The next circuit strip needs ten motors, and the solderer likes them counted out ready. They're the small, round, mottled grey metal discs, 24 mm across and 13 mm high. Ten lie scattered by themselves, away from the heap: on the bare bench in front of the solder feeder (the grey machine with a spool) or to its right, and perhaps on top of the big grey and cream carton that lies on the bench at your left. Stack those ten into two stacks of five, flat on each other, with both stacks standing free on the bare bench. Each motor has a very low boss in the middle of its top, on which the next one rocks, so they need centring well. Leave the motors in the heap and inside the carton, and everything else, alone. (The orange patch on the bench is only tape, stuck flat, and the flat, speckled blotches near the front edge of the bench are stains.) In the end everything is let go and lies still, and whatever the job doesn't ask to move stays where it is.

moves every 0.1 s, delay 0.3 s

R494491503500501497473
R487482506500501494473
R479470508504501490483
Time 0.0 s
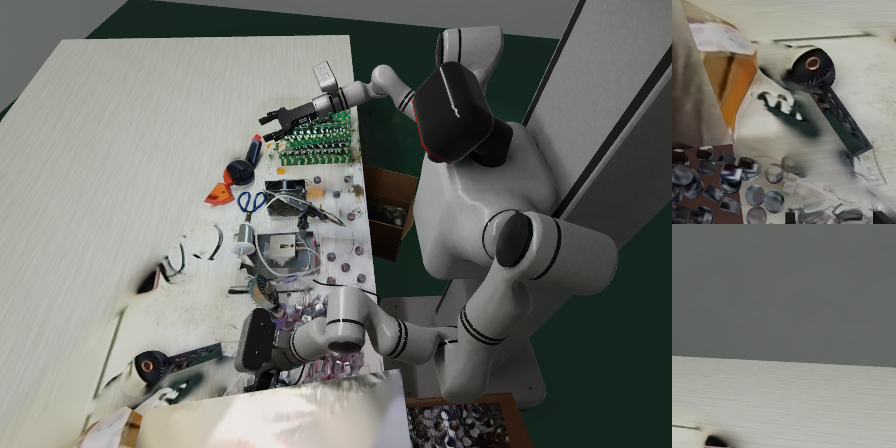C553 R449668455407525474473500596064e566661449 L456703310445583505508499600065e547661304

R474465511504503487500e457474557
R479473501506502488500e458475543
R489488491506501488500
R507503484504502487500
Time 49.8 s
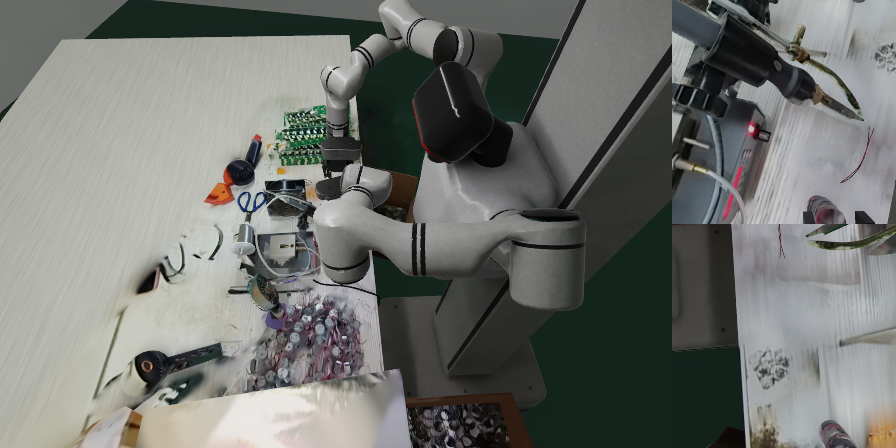C553 R499712453500600499400500502036e535616489 L505711387495599514594500533037e501612328

R499476502 L502482502493500497500
R500493502 L503494501
L502499500
hold
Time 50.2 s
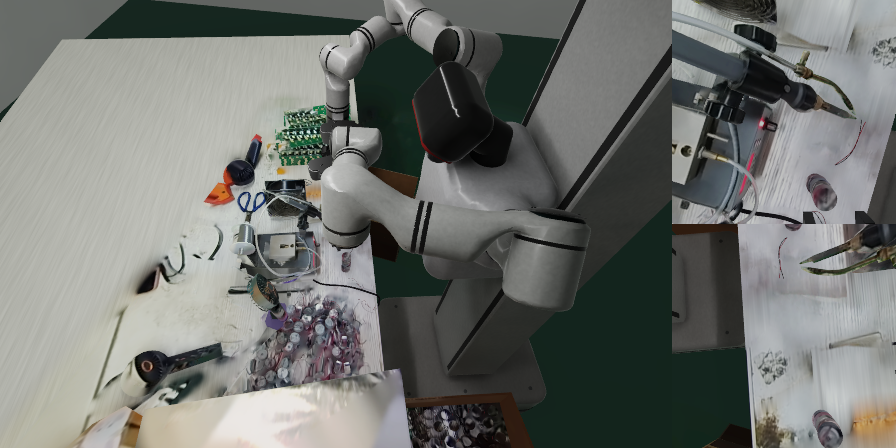C553 R498700453500600499400500502036e535609490 L504700387500600501594500534037e502605335

hold
hold
hold
hold
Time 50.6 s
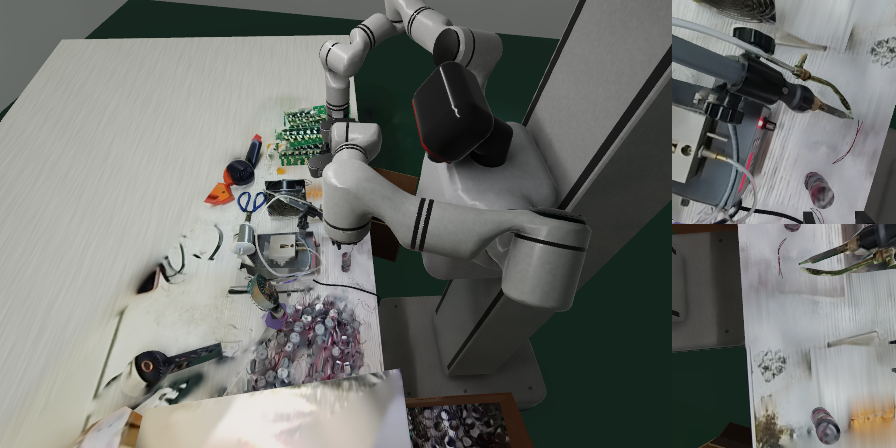C553 R498700453500600499400500502036e535608490 L504700387500600500594500534037e502605336

hold
hold
hold
hold
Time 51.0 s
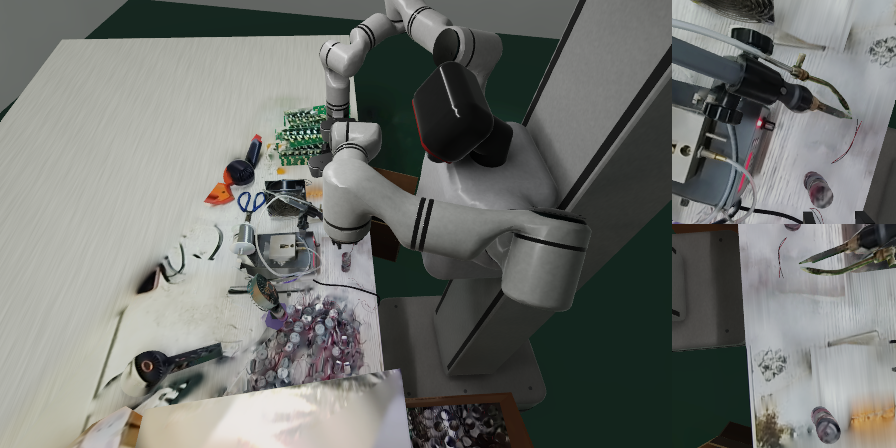C553 R498700454500600499400500502036e535608490 L505700387500600500594500534037e502604336

hold
hold
hold
hold
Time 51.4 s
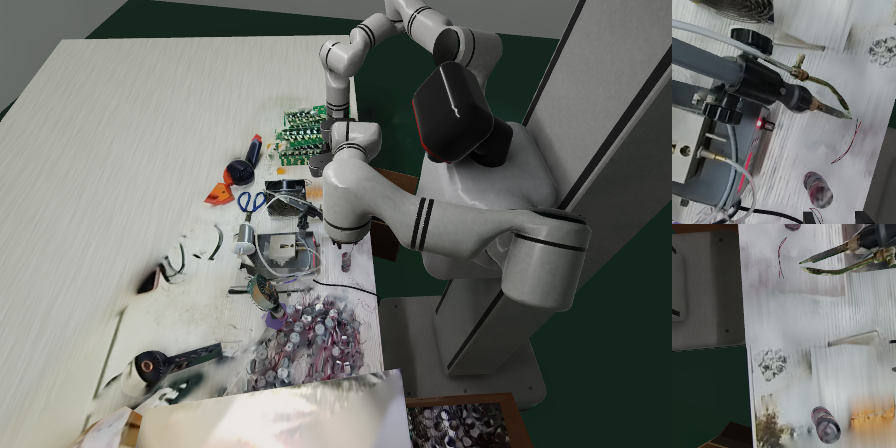C553 R498700454500600499400500502036e535608490 L505700387500600500594500533037e502604336

hold
hold
hold
